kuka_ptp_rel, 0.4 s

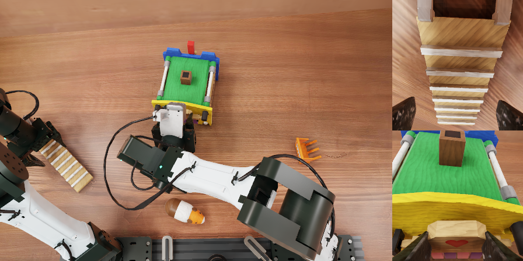R joints 63 119 74 -20 62 53, 328 66 102, 88 -22 -42, -19 -98 12, 43. L joints 37 122 85 -73 3 -8, 252 427 48, -22 -23 -95, 72 -69 0, 72. Camera 50 10 786, 33 3 -94, -1 -100 -4

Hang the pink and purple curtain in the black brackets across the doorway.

R: PTP_REL {A1 0.02, A2 0.11, A3 0.09, A4 -0.10, A5 -0.03, A6 -0.04}
R: GRIP(0.0)
L: GRIP(72.1)
